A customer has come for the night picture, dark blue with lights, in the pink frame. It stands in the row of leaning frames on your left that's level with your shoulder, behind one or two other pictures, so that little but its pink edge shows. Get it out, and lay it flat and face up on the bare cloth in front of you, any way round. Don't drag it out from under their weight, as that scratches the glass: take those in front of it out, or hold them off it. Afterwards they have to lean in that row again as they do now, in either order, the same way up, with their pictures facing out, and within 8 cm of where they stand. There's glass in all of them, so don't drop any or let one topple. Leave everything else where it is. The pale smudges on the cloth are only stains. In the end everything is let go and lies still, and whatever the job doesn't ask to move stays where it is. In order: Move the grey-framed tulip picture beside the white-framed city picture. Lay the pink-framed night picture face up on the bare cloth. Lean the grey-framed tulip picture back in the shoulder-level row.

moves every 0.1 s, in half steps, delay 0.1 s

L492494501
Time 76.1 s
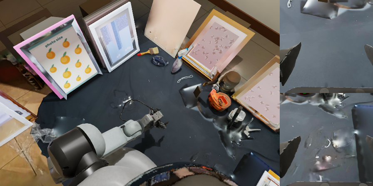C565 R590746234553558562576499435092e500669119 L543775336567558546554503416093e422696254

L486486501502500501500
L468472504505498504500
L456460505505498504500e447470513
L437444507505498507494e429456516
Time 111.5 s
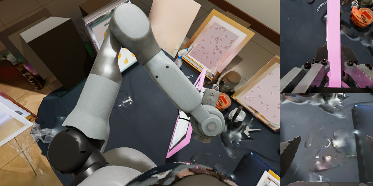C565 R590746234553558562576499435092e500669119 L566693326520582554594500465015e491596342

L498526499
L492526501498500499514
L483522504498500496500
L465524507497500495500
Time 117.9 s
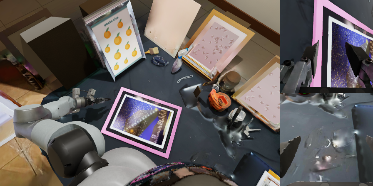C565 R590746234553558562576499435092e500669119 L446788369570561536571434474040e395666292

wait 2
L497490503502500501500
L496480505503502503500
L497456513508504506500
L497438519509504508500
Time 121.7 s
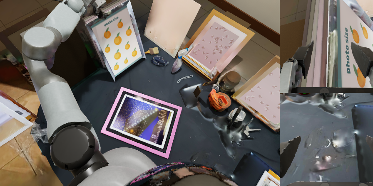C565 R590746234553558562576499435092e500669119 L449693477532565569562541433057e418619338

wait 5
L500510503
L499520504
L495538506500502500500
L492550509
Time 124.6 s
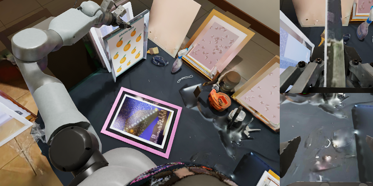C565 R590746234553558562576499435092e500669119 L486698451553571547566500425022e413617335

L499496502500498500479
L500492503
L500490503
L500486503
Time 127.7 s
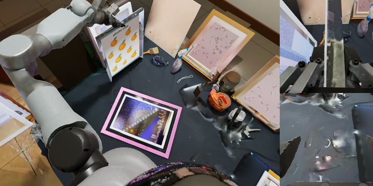C565 R590746234553558562576499435092e500669119 L476692446552571547567501425022e404618327

L439500451
L441500452
L441500452
L438498453
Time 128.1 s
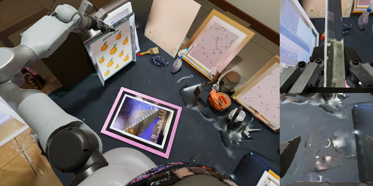C565 R590746234553558562576499435092e500669119 L462692437552571547567501425022e393621316

L436500451
L436502451
L436504451
L436502451
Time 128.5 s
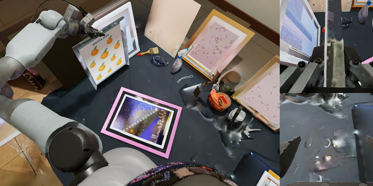C565 R590746234553558562576499435092e500669119 L448692428552571547567500426022e386623305

L436500451
L435502450
L434502452
L434502452
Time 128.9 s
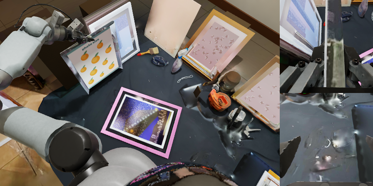C565 R590746234553558562576499435092e500669119 L434691418553571547567500425022e381623294

L434502452
L434502454
L433502456
L428502470
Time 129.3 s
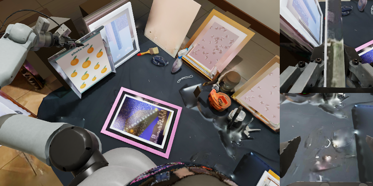C565 R590746234553558562576499435092e500669119 L419691408553570547566500425022e378622285

L425502483
L422502502
L423502513
L430510524
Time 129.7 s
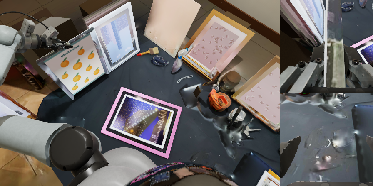C565 R590746234553558562576499435092e500669119 L407691408554570547566500425022e377621284

L434516525
L448522521
L457524516
L476524506
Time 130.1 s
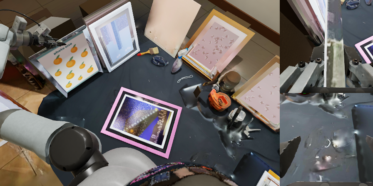C565 R590746234553558562576499435092e500669119 L396693413553570547566501425022e380621292

L488522498
L495518496
L498514496e502512504
L487508510503500505514
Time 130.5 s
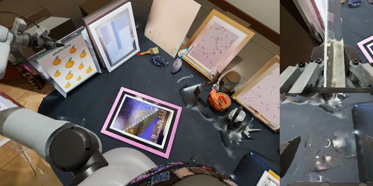C565 R590746234553558562576499435092e500669119 L394696414553571547566501425022e381623295

L473504519508500509507
L450504534514498514510
L434516538514498520505
L424520543516498524508
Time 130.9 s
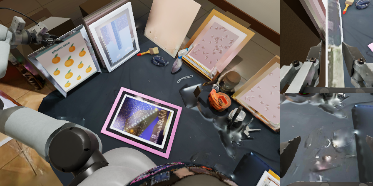C565 R590746234553558562576499435092e500669119 L389694422549568555565514425031e382624297

L426524544518496526506
L429528537515496523508
L437532531512498520505
L445530524509498518505
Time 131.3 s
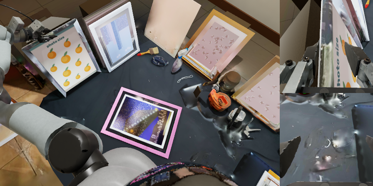C565 R590746234553558562576499435092e500669119 L377694433539564566562535430039e385626303

L450528515506496515500
L459520508504496511500
L469512503501498508500
L480488496496498507500
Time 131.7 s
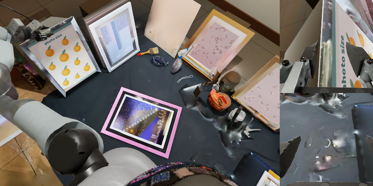C565 R590746234553558562576499435092e500669119 L370695439534561572560545434042e387627307

L487468491493500505500
L507454470495500503518
L520448454495498503518e455470417
L542442438495502503534
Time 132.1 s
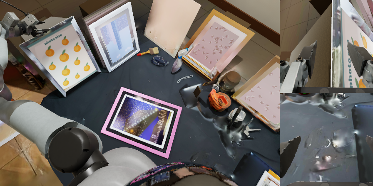C565 R590746234553558562576499435092e500669119 L369685437532561572560546435051e385623303

L559438440496504502526
L550458448495502503527
L536476457495502503516
L520500473493502502509
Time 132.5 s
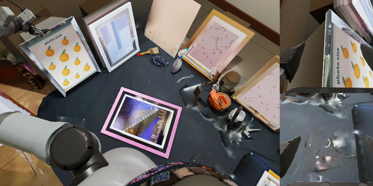C565 R590746234553558562576499435092e500669119 L378670428532561573559547435086e378619287

L501516483493500502500
L492524488493498502500
L492524488495498503500
L492524488493498505500
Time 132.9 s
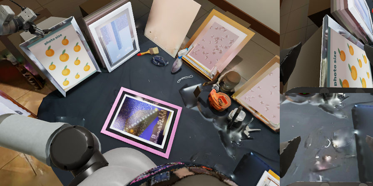C565 R590746234553558562576499435092e500669119 L380669427533560572559546434092e377618284

L492524488492498504500
L495516493
L495510496
L497506497
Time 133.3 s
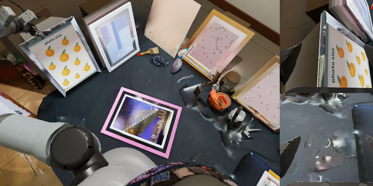C565 R590746234553558562576499435092e500669119 L380671425532563571559545433092e377617284

L498504499
hold
hold
hold
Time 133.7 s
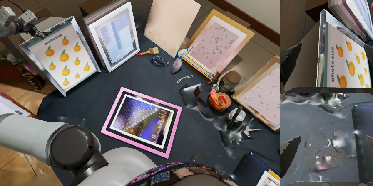C565 R590746234553558562576499435092e500669119 L379672425532563571559545433092e377617284

hold
hold
hold
hold
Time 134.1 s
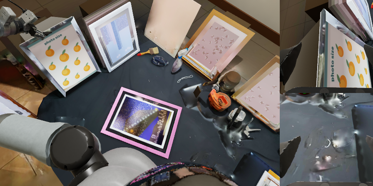C565 R590746234553558562576499435092e500669119 L379672425532563571559545433092e377617284

hold
hold
hold
hold
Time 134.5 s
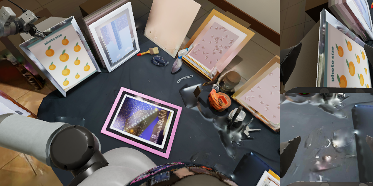C565 R590746234553558562576499435092e500669119 L379672425532563571559545433092e377617284

hold
hold
hold
hold
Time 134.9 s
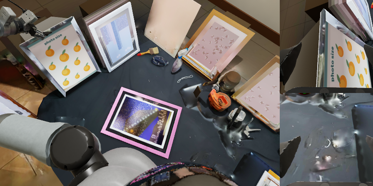C565 R590746234553558562576499435092e500669119 L379672425532563571559545433092e377617284

done
